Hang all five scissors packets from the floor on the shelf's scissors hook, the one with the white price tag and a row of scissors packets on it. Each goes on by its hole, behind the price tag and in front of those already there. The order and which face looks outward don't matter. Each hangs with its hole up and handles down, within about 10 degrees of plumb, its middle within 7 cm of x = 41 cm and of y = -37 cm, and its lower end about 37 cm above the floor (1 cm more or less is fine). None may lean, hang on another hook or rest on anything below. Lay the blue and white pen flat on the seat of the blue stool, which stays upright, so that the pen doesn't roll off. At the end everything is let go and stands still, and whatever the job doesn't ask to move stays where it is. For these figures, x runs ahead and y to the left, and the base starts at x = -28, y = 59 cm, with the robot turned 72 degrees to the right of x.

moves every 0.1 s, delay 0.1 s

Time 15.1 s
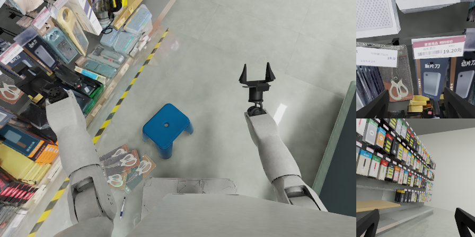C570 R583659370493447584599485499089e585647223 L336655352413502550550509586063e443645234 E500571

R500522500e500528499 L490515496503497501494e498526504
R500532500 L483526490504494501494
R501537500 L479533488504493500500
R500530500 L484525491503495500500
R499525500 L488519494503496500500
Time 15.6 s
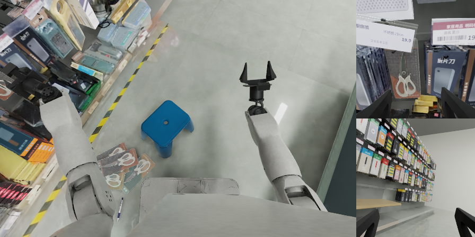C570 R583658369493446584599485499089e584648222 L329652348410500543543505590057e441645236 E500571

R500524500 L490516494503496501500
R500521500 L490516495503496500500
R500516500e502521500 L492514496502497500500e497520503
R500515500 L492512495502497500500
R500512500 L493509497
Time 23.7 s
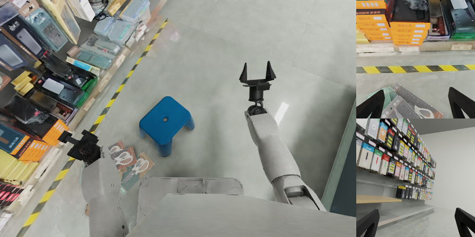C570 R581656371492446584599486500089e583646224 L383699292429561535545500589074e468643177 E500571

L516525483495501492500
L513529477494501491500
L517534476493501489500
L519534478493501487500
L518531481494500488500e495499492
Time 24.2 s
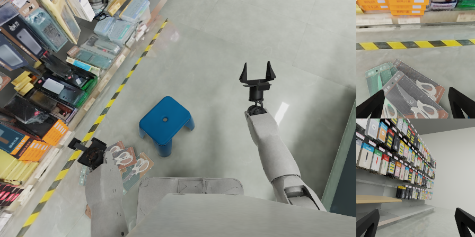C570 R581656371492446584599486500089e583646224 L393713284442576530547500589074e467642173 E500571

L515532481495500488500e490499493
L512534480494501487500
L506526483494501490500
L504522487495501490500
L505522491496501489500
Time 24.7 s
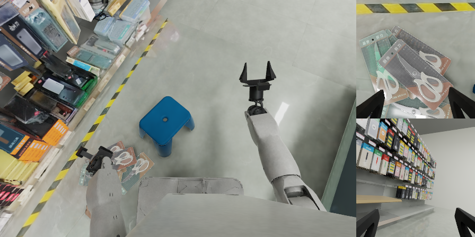C570 R581656371492446584599486500089e583646224 L398726276458587524546498589074e466642172 E500571

L505520493497500490500e486502501
L501514495498500494500e485502499
L497510495498501495500
L498511495498501494500
L500512495498500494500
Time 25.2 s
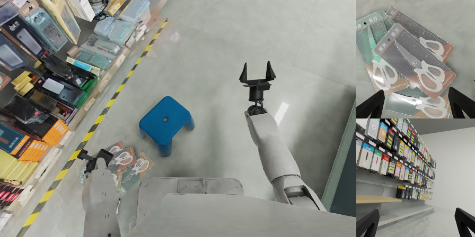C570 R581656371492446584599486500089e583646224 L399734273472594521546495589074e460642173 E500571

L500509498498500495500
L502508499499501495500e486501500
L501508499499501495500e484501499
L495508496498501497500
L496506496
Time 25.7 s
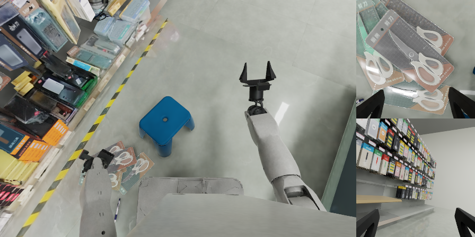C570 R581656371492446584599486500089e583646224 L400738274479596520546491588074e457643174 E500571

L500504497
L502502499e496500498
L502501500e496500498
L501502499
L498501498
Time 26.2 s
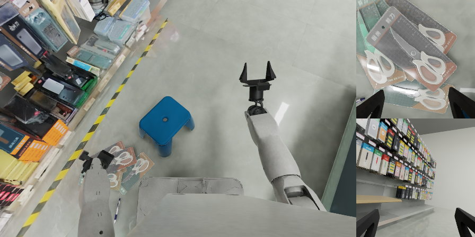C570 R581656371492446584599486500089e583646224 L401739273481596519546491588074e455643174 E500571

L497501498
hold
hold
hold
hold
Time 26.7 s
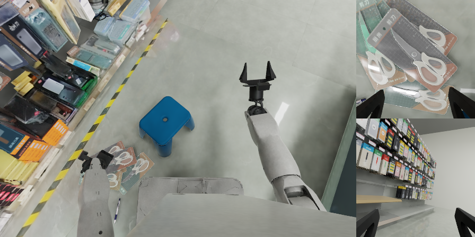C570 R581656371492446584599486500089e583646224 L400739273481596519546492588074e455643174 E500571

hold
L502503501501498499500
L504504502501497498500
L509508506503493497500
L511510509505489496500
L520514514507486493500
L523516516508484492500e516505512
L523517515508484493500e514504511
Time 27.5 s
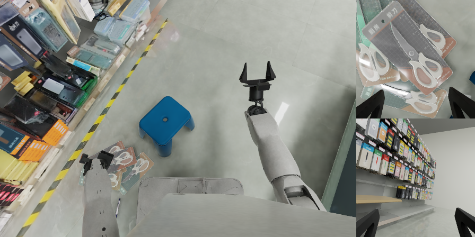C570 R581656371492446584599486500089e583646224 L402743274483596521529484594074e460644177 E500571

L520517511507484494500
L516516508505483494500
L519517507504482494500
L520517506503482494500e509502509
L521517505503482494500e503502505
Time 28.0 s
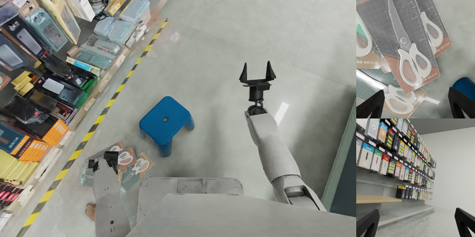C570 R581656371492446584599486500089e583646224 L412752278485595526494473596074e469645184 E500571

L516517499501483495500
L505517493500482496500
L511517493499482495500e506502507
L519516496499482495500e503502505
L519517492497484496500
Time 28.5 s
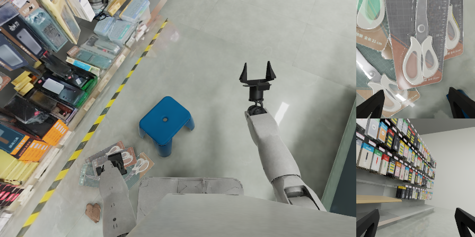C570 R581656371492446584599486500089e583646224 L416759275485596522467474591074e471645186 E500571

L512517486495483497500
L512516486495483497500e501502504
L515513492497486496500e494502500
L513511492497491497500
L497506491497494500500
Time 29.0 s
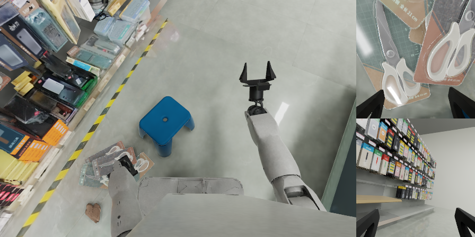C570 R581656371492446584599486500089e583646224 L425766269488599511442483579074e473645188 E500571

L499505494498494500500e488502495
L505505496498494499500e485502493
L503506495498495499500
L495506491498495500500
L500506492498495499500e490501496
